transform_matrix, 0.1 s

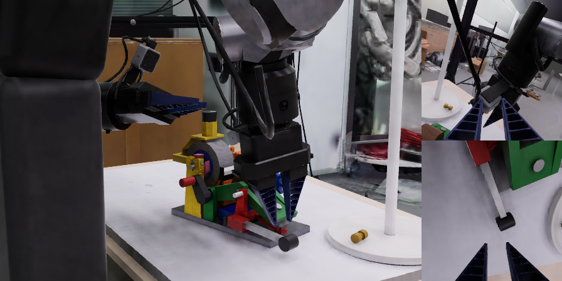R 261 -172 74, 15 9 -98, 99 -3 15, 25. L 200 -12 236, 55 -82 16, -81 -47 36, 25. Camera -261 -909 385, 47 86 -21, 88 -48 0
right matrix: 0.018 0.989 0.150 0.261 0.996 -0.032 0.088 -0.172 0.091 0.148 -0.985 0.074; gripper: 0.025
left matrix: 0.225 -0.805 0.549 0.200 0.325 -0.469 -0.821 -0.012 0.919 0.363 0.156 0.236; gripper: 0.025

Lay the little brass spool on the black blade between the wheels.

right matrix: 0.077 0.981 0.175 0.256 0.991 -0.095 0.096 -0.185 0.111 0.166 -0.980 0.075; gripper: 0.026
left matrix: 0.211 -0.811 0.546 0.216 0.351 -0.459 -0.816 -0.009 0.912 0.364 0.188 0.230; gripper: 0.026
